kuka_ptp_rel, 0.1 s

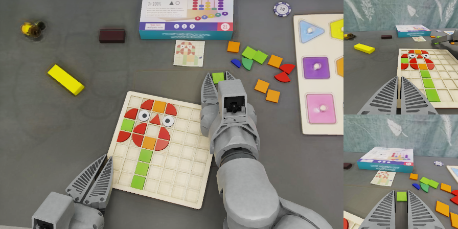R joints -80 -8 -34 -111 33 -48 -42, 598 9 17, 81 12 -57, 15 -99 0, 31. L joints 139 35 -9 -145 -36 31 17, 394 235 19, 81 -13 -58, -16 -99 0, 6. Camera 338 35 623, 27 11 -96, 9 -99 -9

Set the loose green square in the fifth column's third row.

R: PTP_REL {A1 -0.01, A2 -0.05, A3 0.01, A4 0.00, A5 -0.01, A6 0.05, A7 0.06}
R: GRIP(25.3)
L: GRIP(2.2)
